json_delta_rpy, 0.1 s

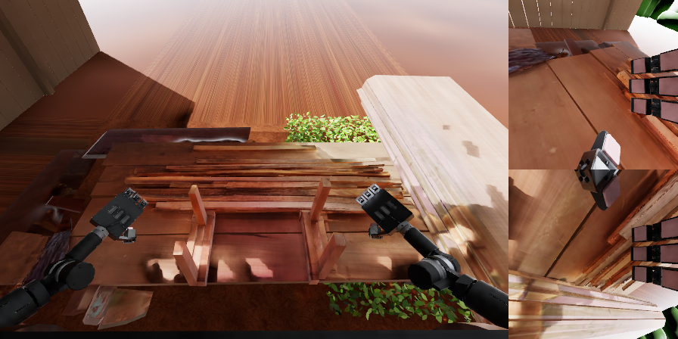R 649 -498 131, 29 51 -81, 91 -40 8, 70, tips -29 90 162, -16 162 187, -20 187 165, -19 205 135. L 633 500 126, 25 -48 -84, -92 -39 -5, 69, tips -27 -96 159, -15 -169 179, -23 -191 154, -22 -209 125. Base. Camera 110 -1 989, 69 -1 -73, 0 -100 0

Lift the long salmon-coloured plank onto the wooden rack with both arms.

{"right": {"grip": 0.59}, "base": {"forward": 4.3, "left": 2.3, "turn_left": -0.1}}
